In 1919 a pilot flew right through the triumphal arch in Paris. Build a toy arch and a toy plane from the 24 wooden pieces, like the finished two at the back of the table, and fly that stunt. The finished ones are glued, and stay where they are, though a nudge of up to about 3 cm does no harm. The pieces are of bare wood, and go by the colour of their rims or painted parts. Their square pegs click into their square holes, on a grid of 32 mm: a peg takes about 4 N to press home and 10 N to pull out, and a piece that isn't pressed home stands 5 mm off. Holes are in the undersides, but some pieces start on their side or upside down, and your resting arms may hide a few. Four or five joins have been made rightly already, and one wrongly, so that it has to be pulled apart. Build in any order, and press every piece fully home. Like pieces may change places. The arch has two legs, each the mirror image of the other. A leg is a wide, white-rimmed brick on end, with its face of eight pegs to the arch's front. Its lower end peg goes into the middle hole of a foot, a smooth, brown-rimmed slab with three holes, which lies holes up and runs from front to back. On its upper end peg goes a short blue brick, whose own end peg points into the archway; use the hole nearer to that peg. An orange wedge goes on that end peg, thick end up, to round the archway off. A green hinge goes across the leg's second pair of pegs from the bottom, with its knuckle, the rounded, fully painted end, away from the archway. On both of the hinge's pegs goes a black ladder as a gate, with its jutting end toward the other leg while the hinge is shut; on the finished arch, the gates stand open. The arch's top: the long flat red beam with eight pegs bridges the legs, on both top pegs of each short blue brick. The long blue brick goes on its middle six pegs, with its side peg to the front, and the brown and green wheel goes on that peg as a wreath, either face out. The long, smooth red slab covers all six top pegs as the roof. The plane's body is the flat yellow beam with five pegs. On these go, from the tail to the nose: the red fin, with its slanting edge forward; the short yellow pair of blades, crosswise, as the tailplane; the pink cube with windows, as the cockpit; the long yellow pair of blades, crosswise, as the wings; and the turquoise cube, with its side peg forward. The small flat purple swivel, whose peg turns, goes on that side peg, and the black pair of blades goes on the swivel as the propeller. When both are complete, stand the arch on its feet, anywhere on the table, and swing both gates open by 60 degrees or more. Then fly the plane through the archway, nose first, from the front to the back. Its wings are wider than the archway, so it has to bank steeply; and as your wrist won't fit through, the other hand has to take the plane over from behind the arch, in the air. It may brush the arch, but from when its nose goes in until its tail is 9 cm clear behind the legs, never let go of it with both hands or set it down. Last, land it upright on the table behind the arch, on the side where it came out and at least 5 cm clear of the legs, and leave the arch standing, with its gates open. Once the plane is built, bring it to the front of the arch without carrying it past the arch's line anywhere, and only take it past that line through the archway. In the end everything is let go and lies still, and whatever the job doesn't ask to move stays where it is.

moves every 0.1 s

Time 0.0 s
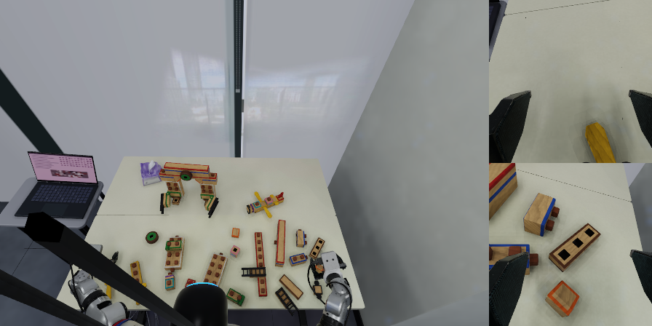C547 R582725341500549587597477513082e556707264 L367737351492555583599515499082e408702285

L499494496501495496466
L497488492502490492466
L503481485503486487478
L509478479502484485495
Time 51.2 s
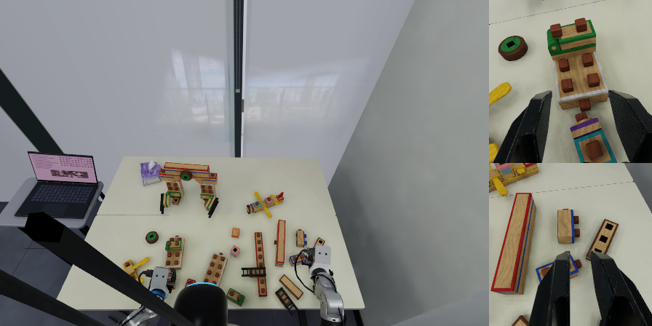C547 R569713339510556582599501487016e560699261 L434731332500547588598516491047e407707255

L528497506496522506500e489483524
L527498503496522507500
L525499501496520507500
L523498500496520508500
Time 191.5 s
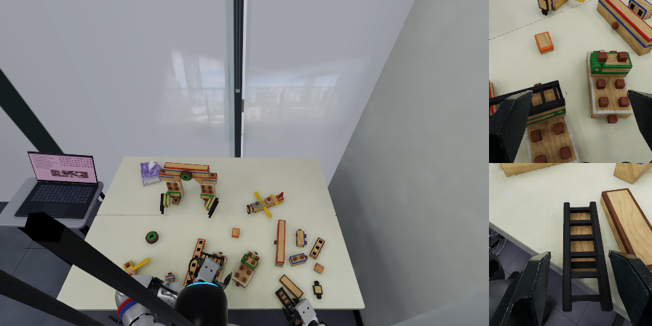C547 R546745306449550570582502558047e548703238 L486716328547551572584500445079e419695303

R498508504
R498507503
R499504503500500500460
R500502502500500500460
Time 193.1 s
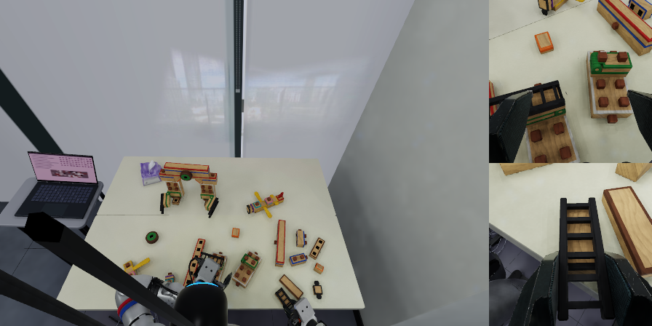C547 R545744306450552569582503557031e549702238 L486716328547551572584500445079e419695303

R492466514504497502490
R485462523505494504490
R475460532506490506490
R468460535506488507490
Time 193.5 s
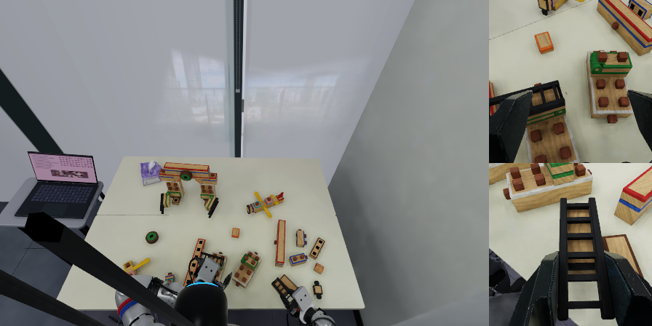C547 R540733314442547567577503564031e553698242 L486716328547551572584500445079e419695303

R466466531504487507490
R467472526502488506490
R470478521501489504490
R469481521500489502490
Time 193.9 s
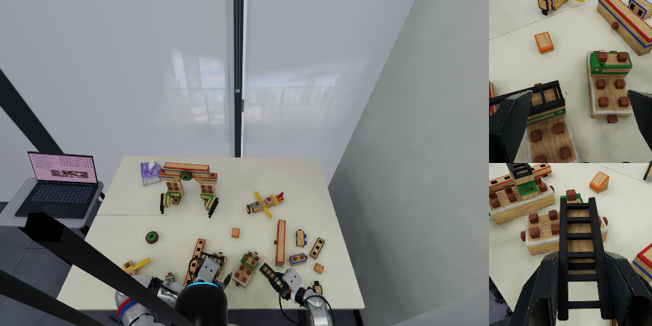C547 R530724324431542559567505574031e558697252 L486716328547551572584500445079e419695303

R469484520500489500490
R470488518499490499490
R479492512499493500490
R484499511499495498490
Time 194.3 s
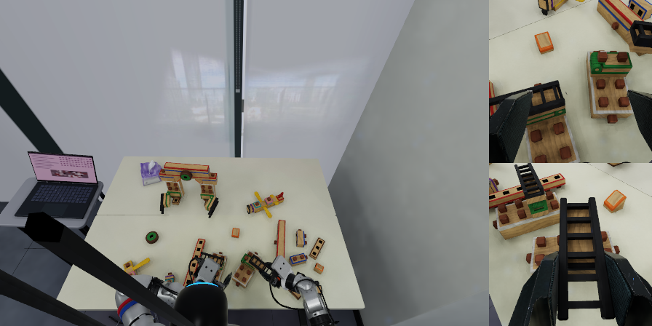C547 R521721330426544551559504581031e560697262 L486716328547551572584500445079e419695303

R488503511499497497490
R491505512499497496490
R494506510499498496490
R496505509500498496490e498505512
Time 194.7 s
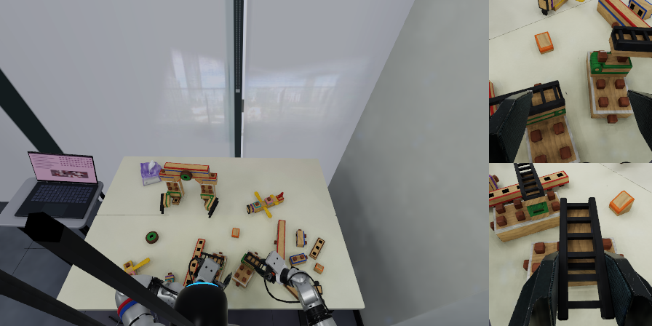C547 R517723333426547548556505583031e561697267 L486716328547551572584500445079e419695303

R496504508501499496490
R497502508501499497490
R496501507501499497490
R496500508501499498490
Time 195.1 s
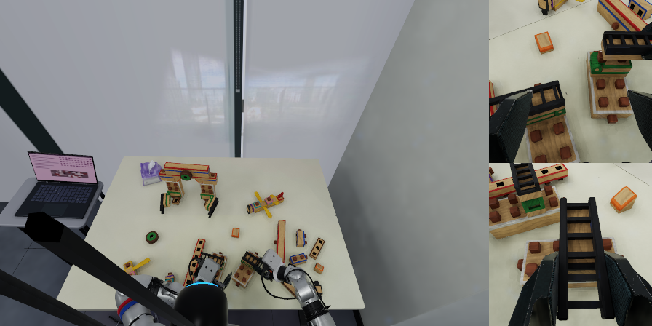C547 R515725335427550546555503584031e560699270 L486716328547551572584500445079e419695303

R497499507
R499498505
R500497503
R500495503
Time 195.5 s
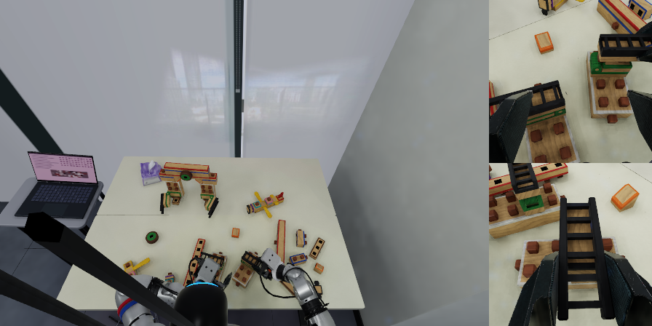C547 R515726336427552545555504584031e560699271 L486716328547551572584500445079e419695303

R500494503503499500490
R500494503503499500490
R500495503
R499496502
R499497502
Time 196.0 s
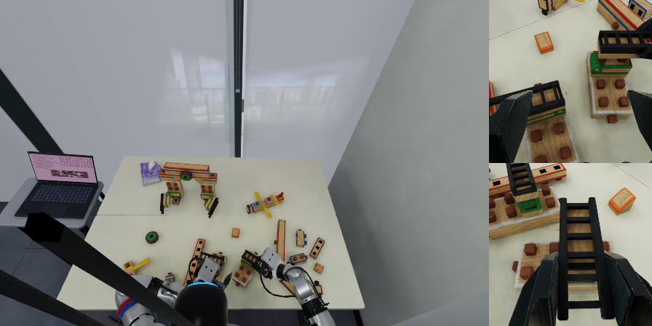C547 R515725337427551546554502584031e560699272 L486716328547551572584500445079e419695303

R499498501
hold
hold
hold
R500503502
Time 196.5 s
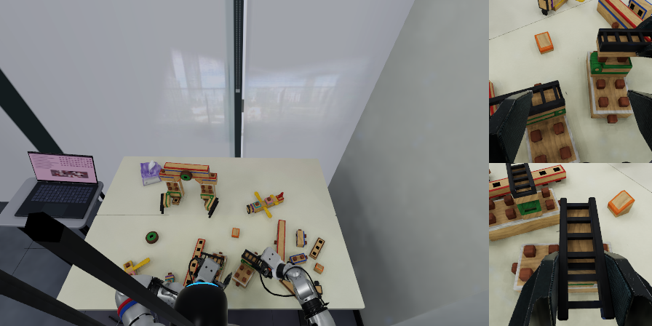C547 R515725337427550546554501584031e560699272 L486716328547551572584500445079e419695303

R500505504500500499490
R500506504
R500507501
R500507500
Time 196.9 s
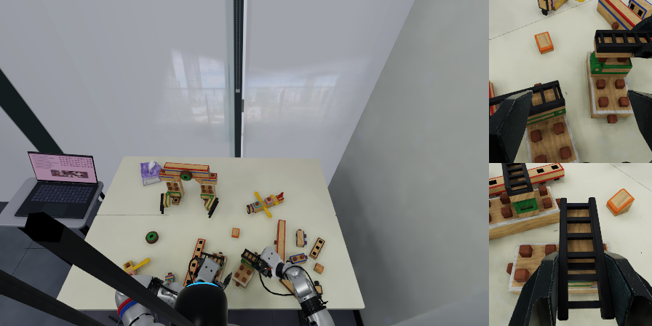C547 R515726338427551546554501584031e559700273 L486716328547551572584500445079e419695303

R500506500
R500505500
R500503500
R500502500
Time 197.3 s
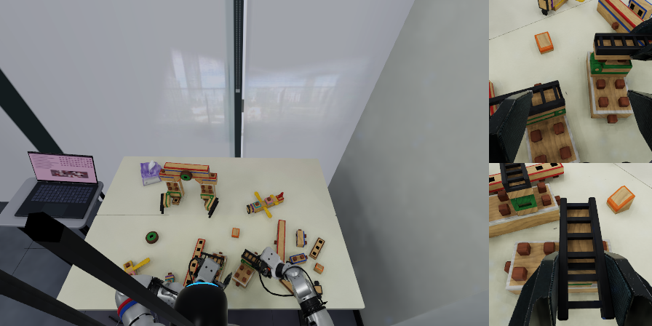C547 R515727338428551547554501584031e559700273 L486716328547551572584500445079e419695303

hold
hold
hold
R500501499
R501502499
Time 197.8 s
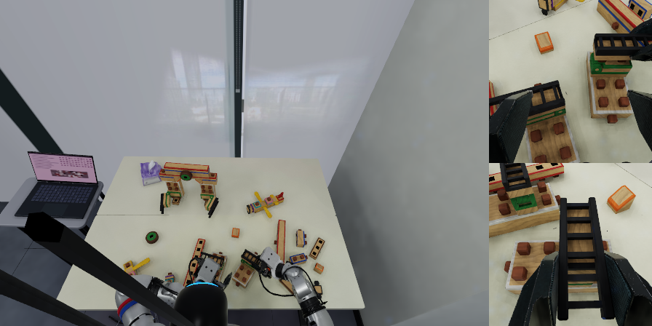C547 R515727338427551546554500584031e559701273 L486716328547551572584500445079e419695303

R501502499
R501503499
R501503499
R500503499
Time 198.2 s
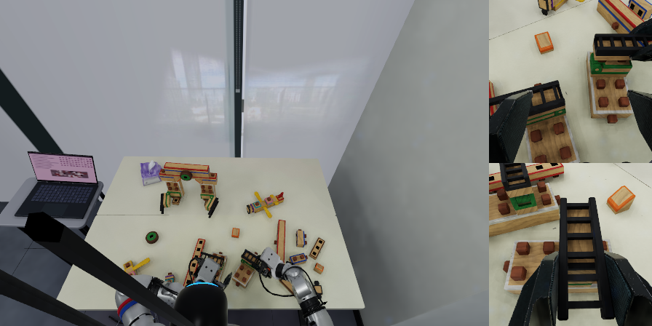C547 R515728338427551547554500584031e559701273 L486716328547551572584500445079e419695303

R500503499
R500503499
hold
hold
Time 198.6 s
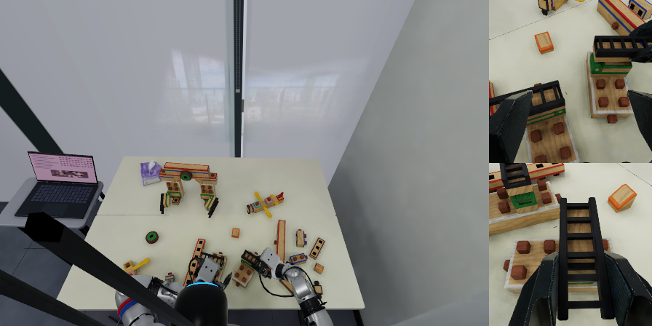C547 R515728338427551546554501584031e559701273 L486716328547551572584500445079e419695303

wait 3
R500501500
hold
R500502500
R501502500
R501502500
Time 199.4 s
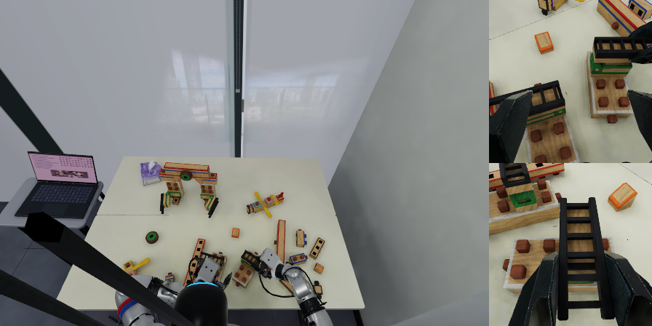C547 R515729338427551546554501584031e559701273 L486716328547551572584500445079e419695303

hold
hold
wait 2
R501505499499500498490
R502509499499501498490
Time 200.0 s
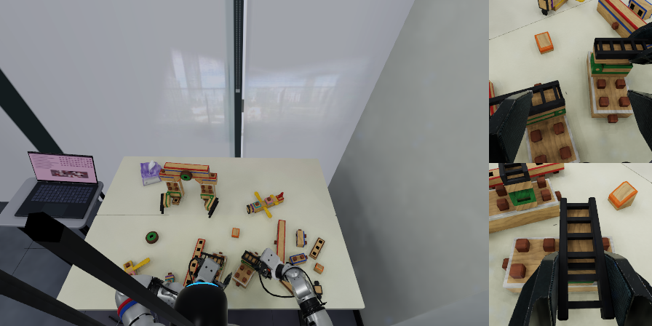C547 R515729338428551546554500584031e559701273 L486716328547551572584500445079e419695303

R503512498497501498490
R504514497496502498490
R504514496495502498490
R504512497496502498490
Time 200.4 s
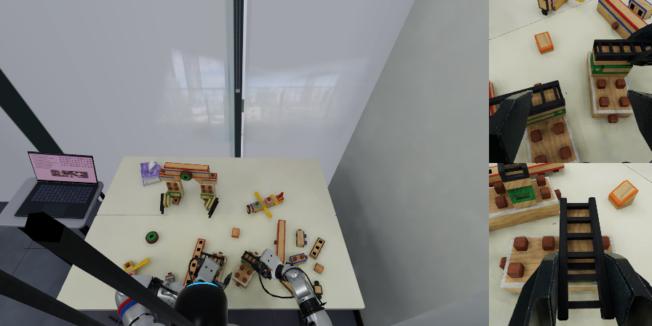C547 R515730338428551547554499584031e558702273 L486716328547551572584500445079e419695303

R503511496496502498490
R503510496496501498490
R503510496496501498490
R502507498497501499490
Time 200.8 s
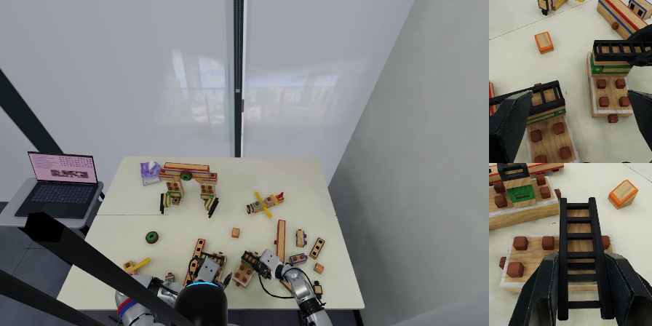C547 R515730338428551547554499584031e558702272 L486716328547551572584500445079e419695303

R499503499499500500490
R498499499
R498496500
R499496500
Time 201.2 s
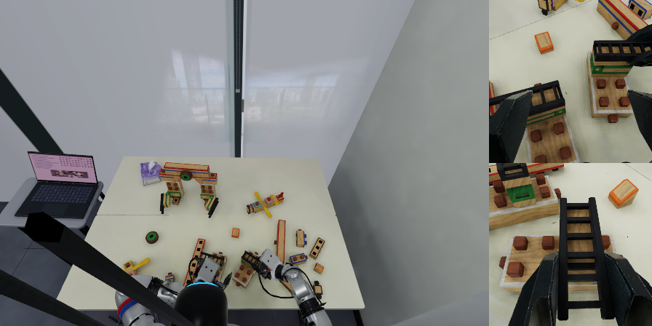C547 R515730338428551547554499584031e558702273 L486716328547551572584500445079e419695303

R499497500
hold
hold
hold
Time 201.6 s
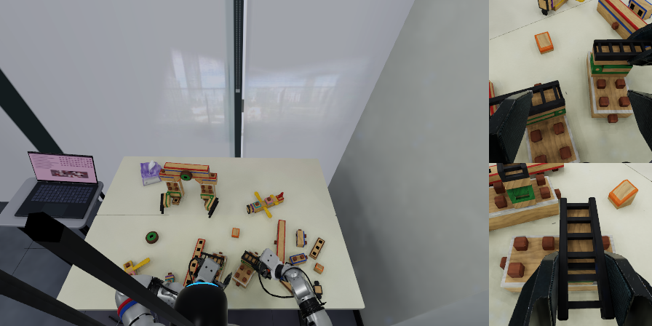C547 R515730338428552547554499584031e558702273 L486716328547551572584500445079e419695303

R501503499
R503507498498500499490
R505513496496501498490
R506518494494502498490
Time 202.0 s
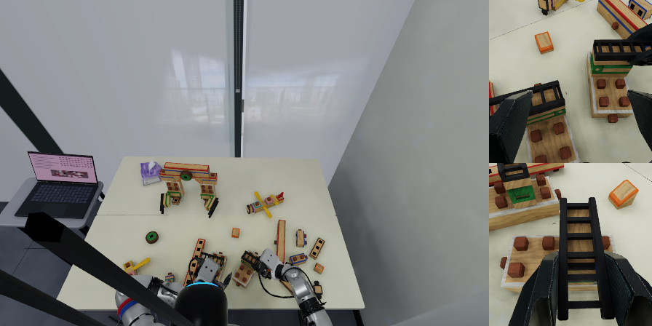C547 R515730338428551546554500584031e559702273 L486716328547551572584500445079e419695303

R505517494494502498490
R504515494495501498490
R503512495495501498490
R504511495496501498490
R504511495496501498490
R504511495496501497490
R503510495495501495490
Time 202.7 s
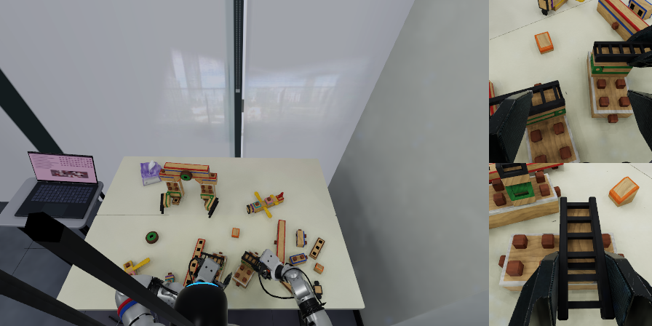C547 R515731338428552547554500584031e558702273 L486716328547551572584500445079e419695303

R504511495497501497490
R505513495498501499490
R505511496498501501490
R503511496495501503490
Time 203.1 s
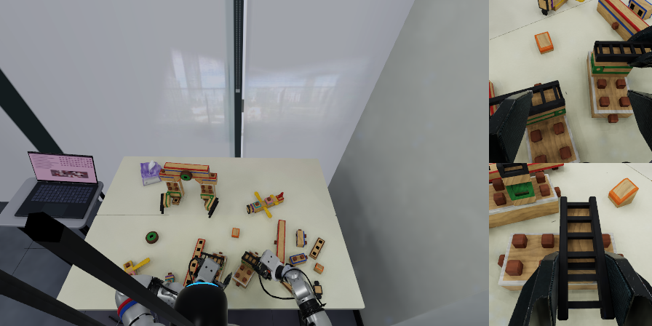C547 R515731338428551547554499584031e558702272 L486716328547551572584500445079e419695303

R503510496493501500490
R503510496491501497490
R501505498496501498490
R499500500501500499490
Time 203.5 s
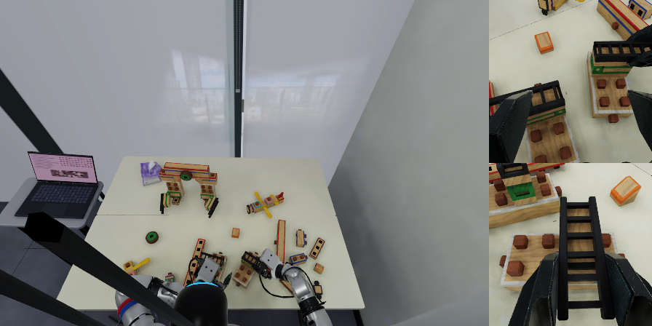C547 R515731338428552545553501585031e558702273 L486716328547551572584500445079e419695303

R499497500
R499494500502500500490
R499495500
R499495500
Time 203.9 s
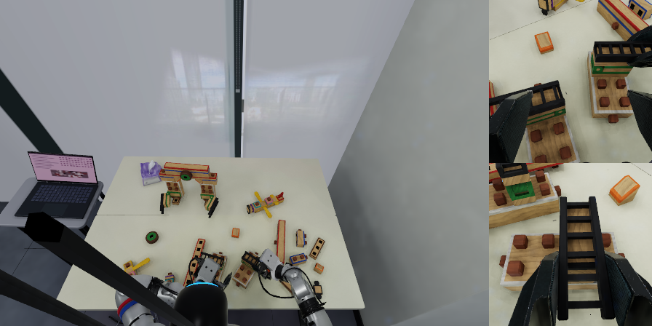C547 R515731338428553546554500584031e558702273 L486716328547551572584500445079e419695303

R499496501
R500496501
R500497501
R500497501
R500497501
R500497501
R500497501
R499497501
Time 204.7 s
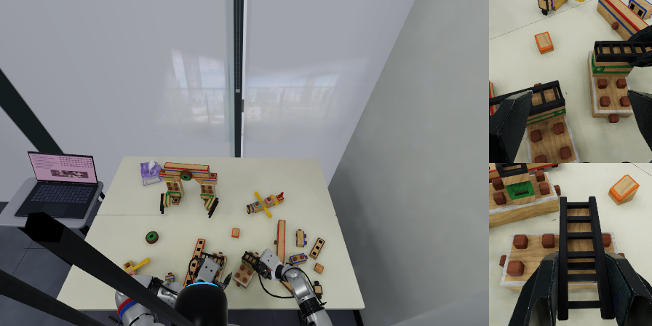C547 R515731338429553546554500584031e559702273 L486716328547551572584500445079e419695303

R499498501
R499498501
R499498500
hold
hold
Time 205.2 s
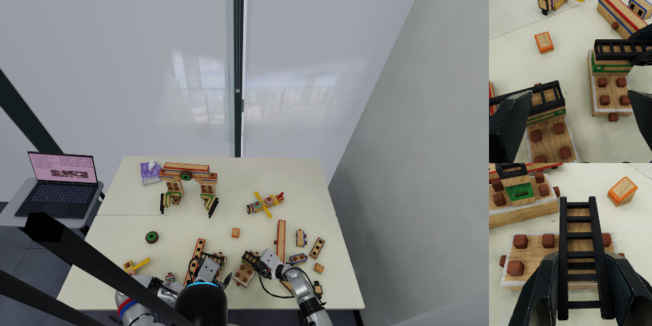C547 R515730338429552547554499584031e559702273 L486716328547551572584500445079e419695303

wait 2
R499501500
R499502500
R499502500500500501514
R499502500500500500510
R500502500500500500508
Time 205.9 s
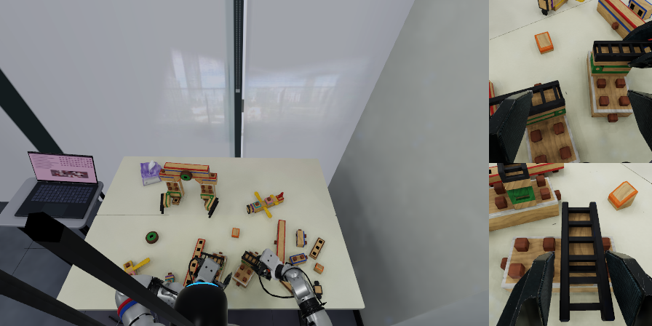C547 R515730338428551547554499584040e558702273 L486716328547551572584500445079e419695303

R501504500
R501504500
R501504500
R503496498
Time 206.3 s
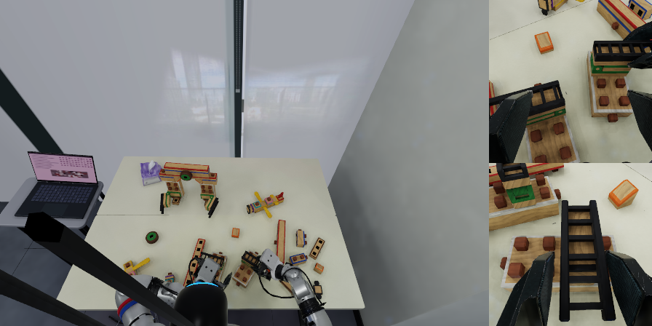C547 R515730338428551547554500584040e559701272 L486716328547551572584500445079e419695303

R506488496
R509479493
R510473491
R519471496497503498539
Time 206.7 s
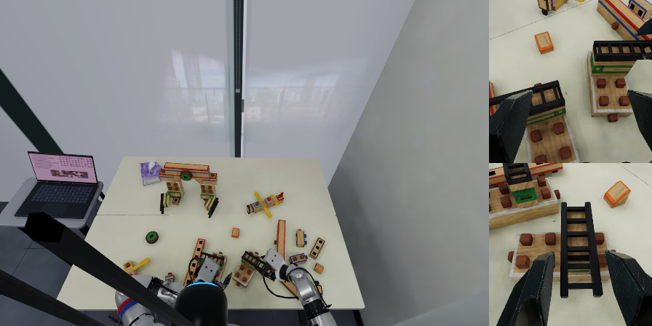C547 R519725336429553547555499584046e560697271 L486716328547551572584500445079e419695303

R527469502495506495539
R533477510492511492527
R538486515490515491507
R539494517490518492500
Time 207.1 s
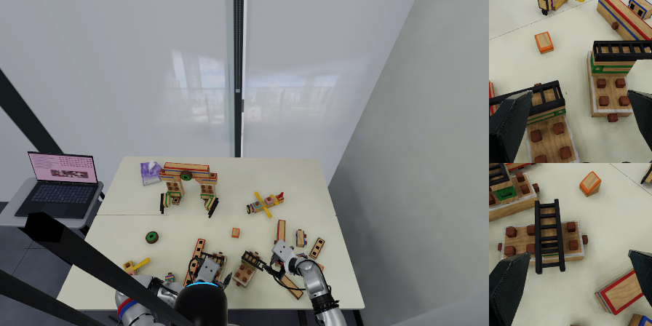C547 R530717339441564549564500577079e562688272 L486716328547551572584500445079e419695303

R541499516489520493500
R540505513489522494500
R541507512489522494500
R541511509489522495500
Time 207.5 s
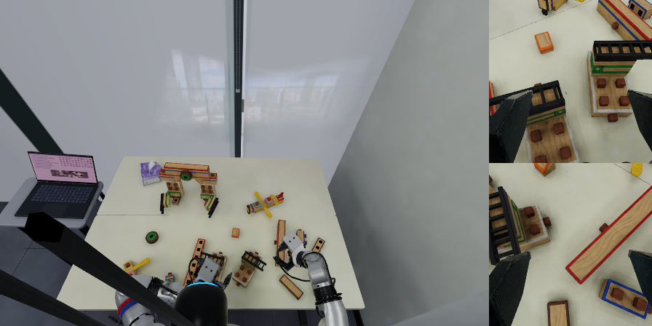C547 R541718344456572553578502563079e562684276 L486716328547551572584500445079e419695303

R541514507489522495500
R540519503488522494500
R535520502489520495500
R528518500491516495500
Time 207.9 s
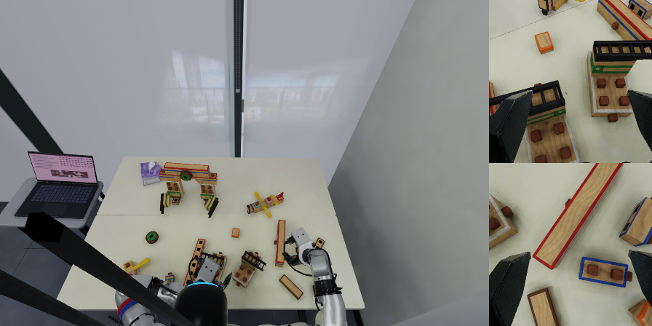C547 R553723346473581552591504541079e561684280 L486716328547551572584500445079e419695303

R522517499493512496500
R517515499494509496500
R514513500496507497500
R513511500497506497500
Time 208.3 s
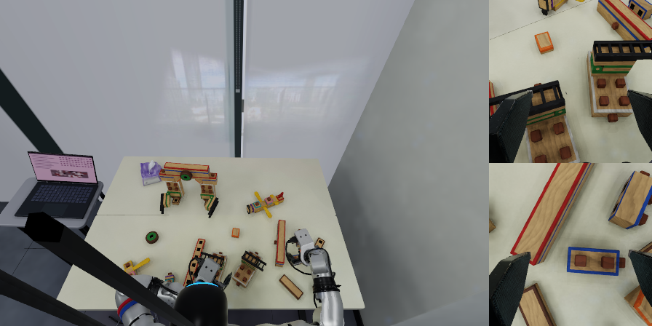C547 R557727346479585549594504533079e560686282 L486716328547551572584500445079e419695303

R511509500497505497500
R510507500498505497500
R509507500498504497500
R509507500498504498500
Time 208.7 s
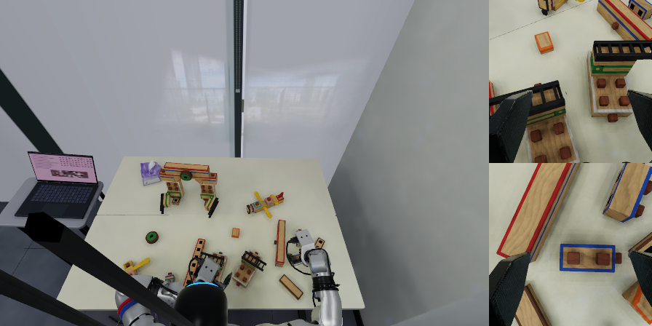C547 R559731346483587547596503528079e560687283 L486716328547551572584500445079e419695303

R509506500498504498500
R507503501499503498500
R505501500
R504500500
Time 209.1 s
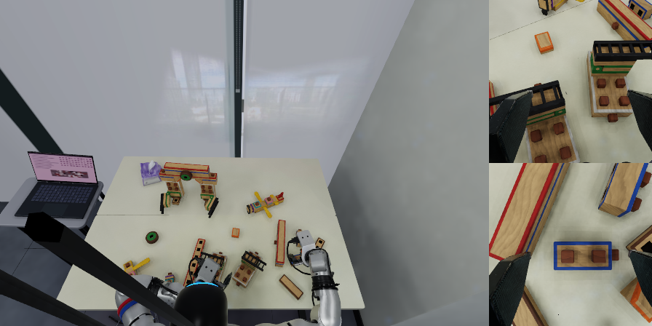C547 R561732346485587546597503526079e560688284 L486716328547551572584500445079e419695303

R504499500
R504499500
R504499500
R504499500
R502499501
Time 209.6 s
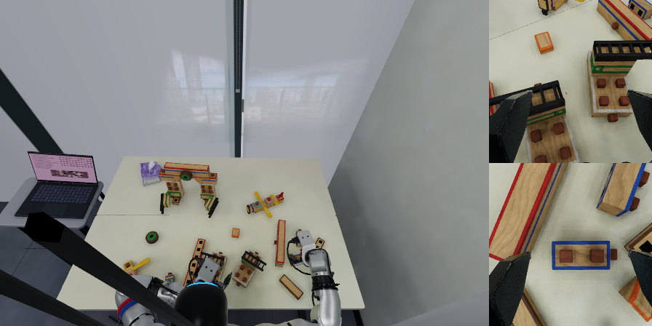C547 R561732346486587546597502525079e560688284 L486716328547551572584500445079e419695303

R501499501
R501499500
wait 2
R501510502
R502517504500501499500
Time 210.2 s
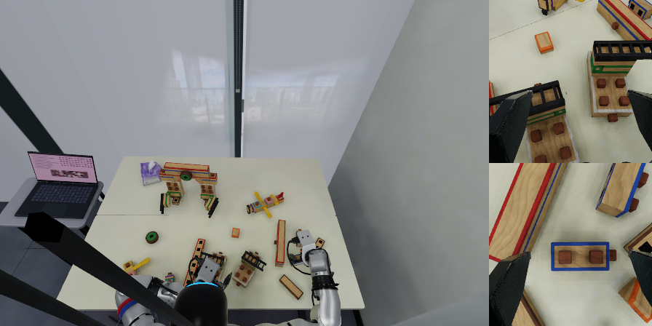C547 R561733347486587547597502525079e559689284 L486716328547551572584500445079e419695303

R502521505
R500519504
R499516504
R499513504
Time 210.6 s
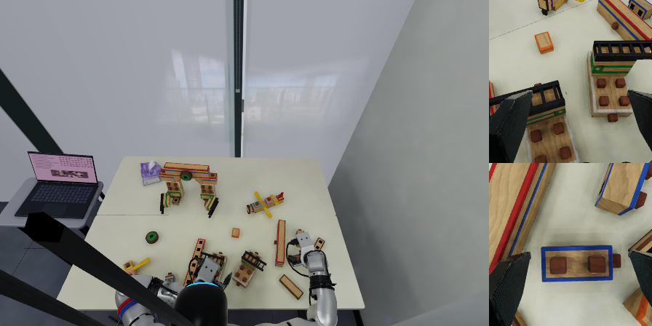C547 R562739348488588546597501524079e558692286 L486716328547551572584500445079e419695303

R499511503
R498508503
R497507503
R497508503
